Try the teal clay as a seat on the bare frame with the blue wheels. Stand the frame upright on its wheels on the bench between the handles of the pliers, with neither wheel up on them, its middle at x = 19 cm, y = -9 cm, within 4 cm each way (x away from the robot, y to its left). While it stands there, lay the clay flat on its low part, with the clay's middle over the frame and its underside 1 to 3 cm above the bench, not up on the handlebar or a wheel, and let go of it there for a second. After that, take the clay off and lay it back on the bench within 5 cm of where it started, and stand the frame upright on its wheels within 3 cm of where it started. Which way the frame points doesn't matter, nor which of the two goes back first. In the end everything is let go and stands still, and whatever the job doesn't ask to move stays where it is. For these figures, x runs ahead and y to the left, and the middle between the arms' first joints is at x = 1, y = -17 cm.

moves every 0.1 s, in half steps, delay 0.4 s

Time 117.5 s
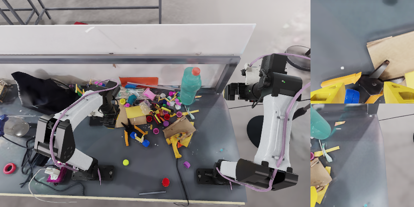C560 R585651350500589546600502497094 L444705342506599491513508599036

L480506529509498485500
L479510528507500489500
L479512528505500491500
L483510524506502492500
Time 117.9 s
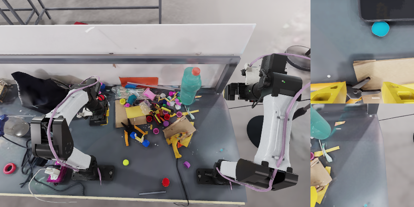C560 R585651350500589546600502497094 L434706347519598496497505600035

L488504523508502494500
L491504523508502494500
L489506522506504495500
L488508523506504495500
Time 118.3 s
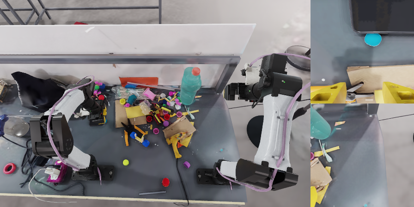C560 R585651350500589546600502497094 L430707349523597497494504600035

L486508524505504496500
L491502523507502496500
L494500521507502496500
L497494521507502496500
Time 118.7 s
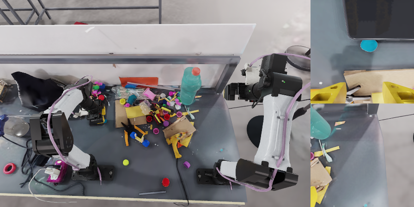C560 R585651350500589546600502497094 L428709350524597498494504600035

L498494520507502496500
L500494518507502496500
L498494520507502496500
L498494517506502498500
